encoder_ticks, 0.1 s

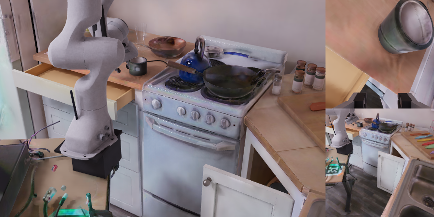R joints 22 19 -9 -140 -68 159 98, 464 105 67, 29 -31 -90, 38 -83 41, 36. Camera -1102 -704 856, 81 31 -50, 36 -93 0
2301,2265,1941,450,1269,3863,3157,36

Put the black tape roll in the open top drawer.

2245,2268,1998,497,1500,3843,3034,35
